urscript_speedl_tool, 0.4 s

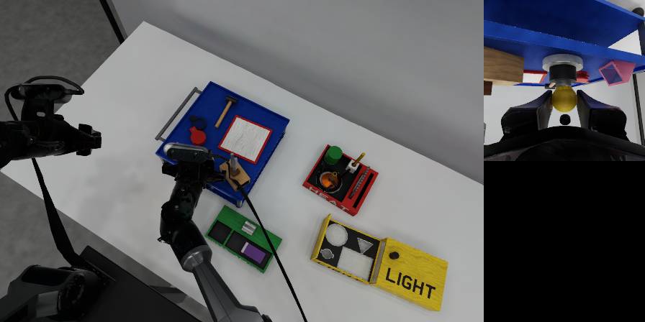R -98 692 316, 11 50 86, -99 -1 14, 31. L -308 534 283, 9 86 50, -99 2 14, 47. Camera 835, 0 92 39, 100 0 0

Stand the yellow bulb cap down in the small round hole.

speedl(in_tool([-0.046, 0.002, -0.027, 0.00, -0.01, 0.01]), a=5) # right
rq_move(255) # right
speedl(in_tool([0.000, 0.000, 0.000, 0.00, 0.00, 0.00]), a=5) # left
rq_move(133) # left
